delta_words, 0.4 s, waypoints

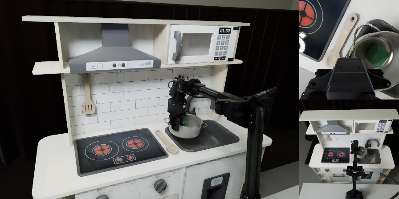R 107 355 644, 1 100 -1, 63 0 77, 7. Camera 419, 1 37 93, 100 -4 0

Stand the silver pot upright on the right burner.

R left 115 up 12 near 43 tipaway 1 ccw 1 tipleft 1 close 7
